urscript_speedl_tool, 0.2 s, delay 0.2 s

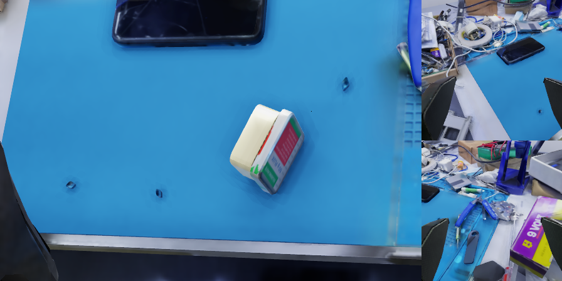R 100 542 222, -28 27 92, 96 4 28, 82. L -424 556 282, 58 32 75, 79 2 -61, 82. Camera 708, -25 90 37, 96 27 0

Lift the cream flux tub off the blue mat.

speedl(in_tool([0.000, 0.000, 0.000, 0.00, 0.00, 0.00]), a=5) # right
rq_move(0) # right
speedl(in_tool([0.037, 0.088, 0.120, -0.84, -0.33, 0.55]), a=5) # left
rq_move(0) # left
